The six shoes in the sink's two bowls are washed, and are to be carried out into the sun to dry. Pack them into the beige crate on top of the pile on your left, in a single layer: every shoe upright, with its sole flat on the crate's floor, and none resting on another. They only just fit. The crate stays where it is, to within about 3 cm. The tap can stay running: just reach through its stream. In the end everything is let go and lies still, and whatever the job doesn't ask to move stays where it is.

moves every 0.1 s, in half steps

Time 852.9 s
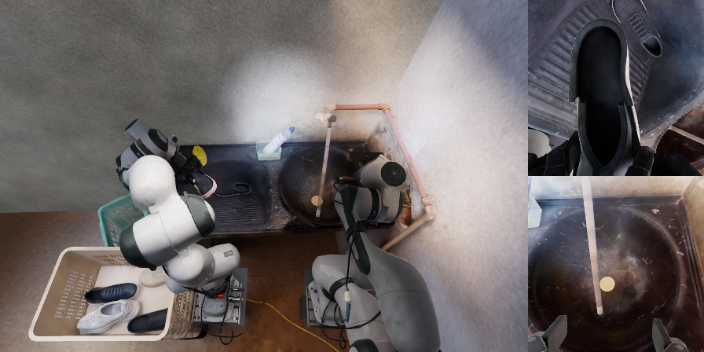C559 R588727381501589546600500497089e574675231 L426745392549586489561475575056e445647299

L357432445513468511490
L358438437513468513490
L361442429511468513490
L364450419508468515490
L367458412508468515490
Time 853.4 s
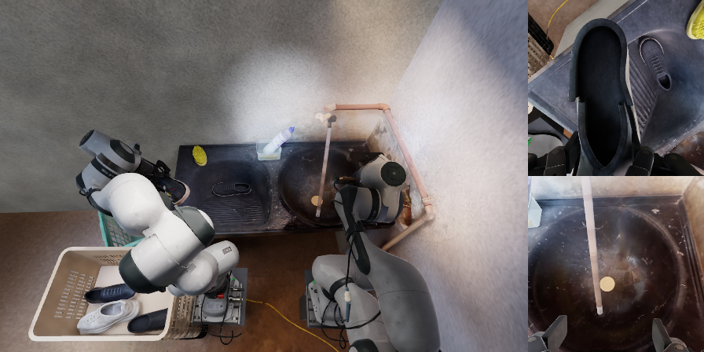C559 R588727381501589546600500497089e574675231 L397736378541591504547475585056e447648289

L372466402506468517490
L376474396506466517490
L383484389506466519490
L390494384506466519490
L398506377504466521490
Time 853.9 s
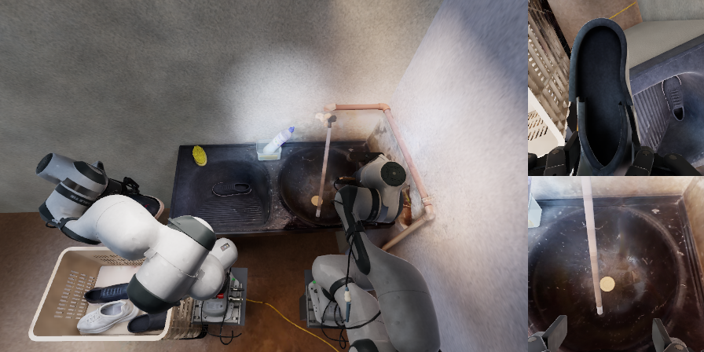C559 R588727381501589546600500497089e574675231 L376732359531594511532479592056e451648282

L407514372502466520490
L418524367502466520490
L426530363500468520490
L438538359498468520490
L447544358498468520490
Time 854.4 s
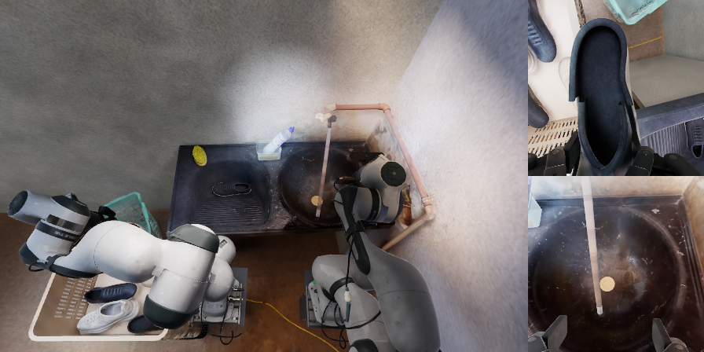C559 R588727381501589546600500497089e574675231 L359736331518598513514484598056e456650277

L460546367498470518490
L469548378498472516490
L479542397497478514490
L485538414497480514490
L488528438499486512490
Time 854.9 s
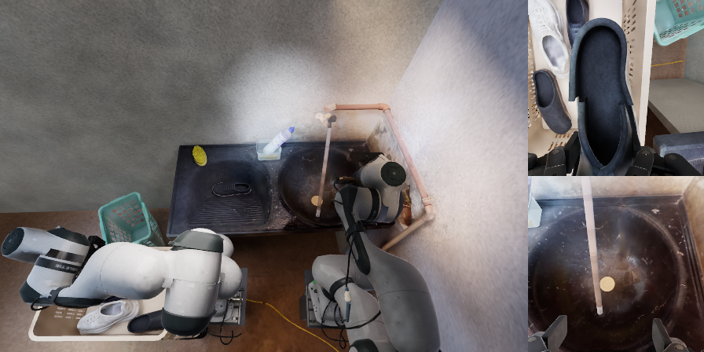C559 R588727381501589546600500497089e574675231 L353745304508599510497490599056e462652274

L491522455499488510490
L492512477501494508490
L493506491501496506490
L492502501503498506490
L492500503503500506490
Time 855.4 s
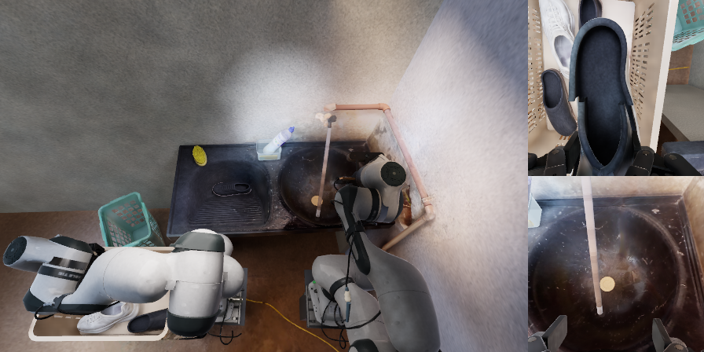C559 R588727381501589546600500497089e574675231 L353748300507599509493491599056e464652274

L492498503503500506490
L492498503503500506490
L496498504
hold
hold
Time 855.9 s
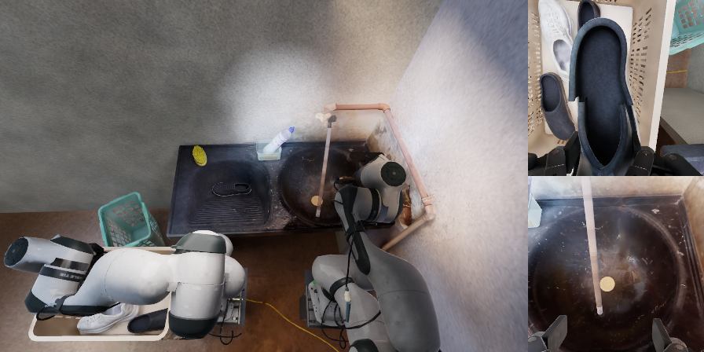C559 R588727381501589546600500497089e574675231 L352748300504599511493490599056e465652273

hold
hold
hold
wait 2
L496528500
L494556499498498496490
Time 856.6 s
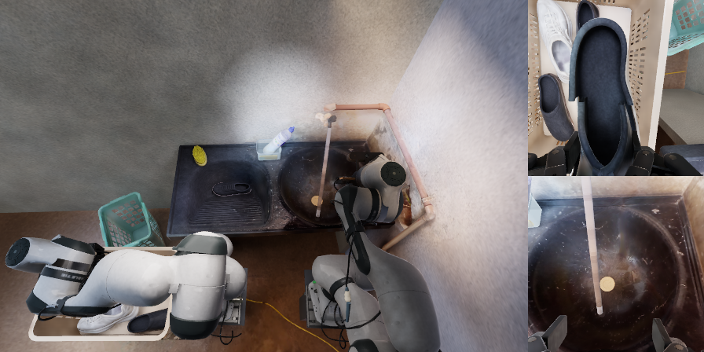C559 R588727381501589546600500497089e574675231 L352748300503599511494489599056e464652273

L492602497497496494490
L490636495495496491490
L488660495495496489490
L486670495493496489490
L492666503501498488490
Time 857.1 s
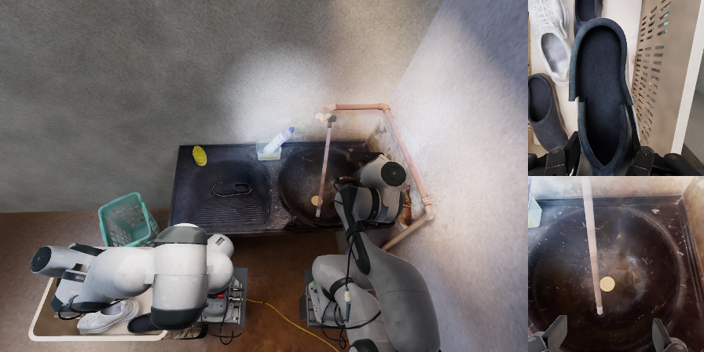C559 R588727381501589546600500497089e574675231 L352772301506599510490490599056e453650278

L499658510509498487490
L505644511515498490490
L508630505517498494490
L513612491514500501490
L520598480513500511490
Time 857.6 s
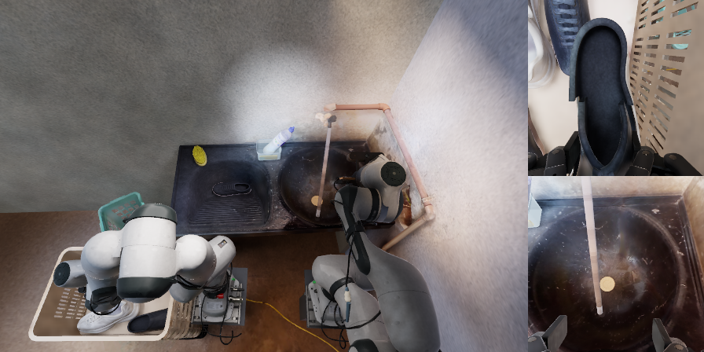C559 R588727381501589546600500497089e574675231 L354796304509598520488481597056e434649290

L525584470510500515490
L532572467510500519490
L538560464506502517490
L540552462502502516490
L544544460498502516490
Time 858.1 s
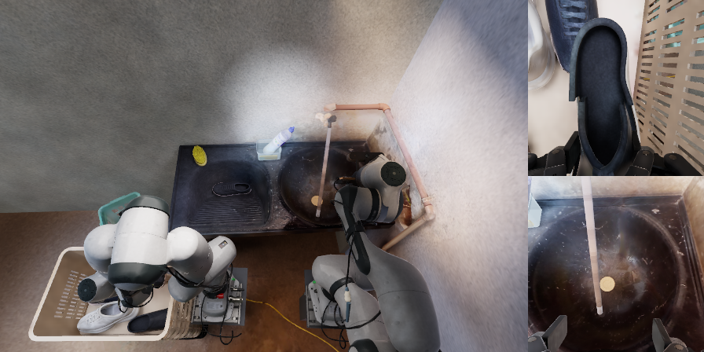C559 R588727381501589546600500497089e574675231 L361808299498597526490474596056e428650295

L547540459496500516490
L551538459495500514490
L554536461493502513490
L552540463489502509490
L550544463483502504490
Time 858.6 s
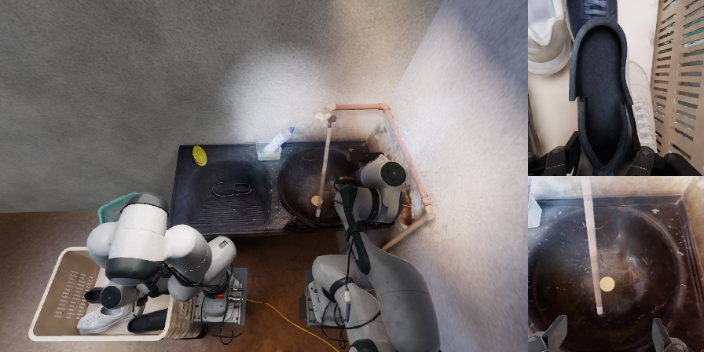C559 R588727381501589546600500497089e574675231 L370814294490597524491475597056e426651299

L542550464478502498490
L536556466475502491490
L527556471477502490490
L517552474479502492490
L503538476485502494490
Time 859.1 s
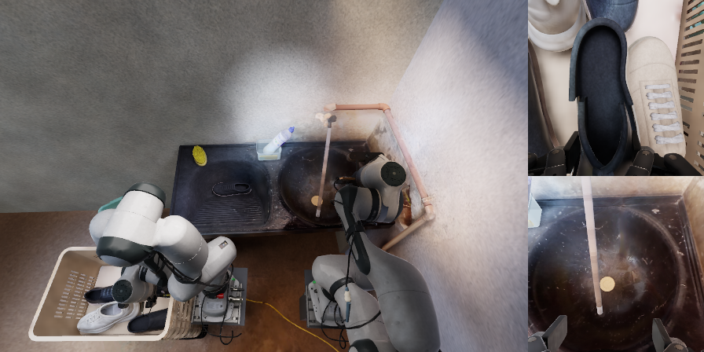C559 R588727381501589546600500497089e574675231 L377820291494599514491485598056e419654308

L494526479488502497490
L490516485494500499490
L489510489
L493508493
L492508495
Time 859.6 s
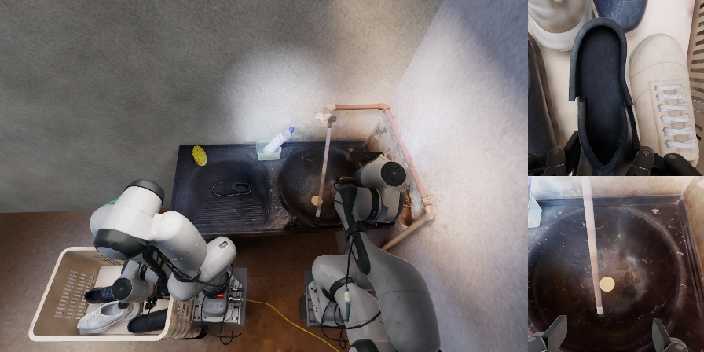C559 R588727381501589546600500497089e574675231 L377823289496599510491489599056e415656313

L494508495
L496506496
L498504496
L498502498
hold
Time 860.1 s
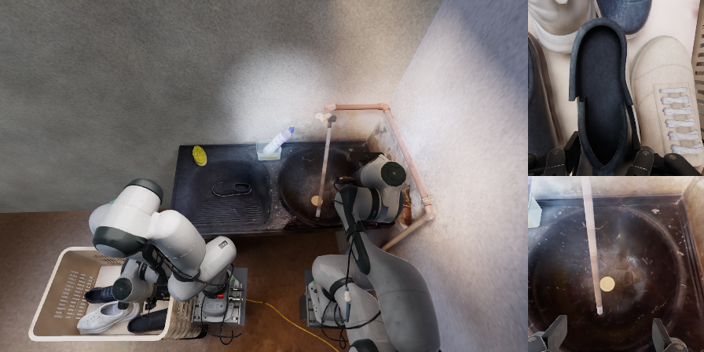C559 R588727381501589546600500497089e574675231 L377824288495599509491490599056e414657314

L500500504
L501500506
L501500506
L502500504
hold
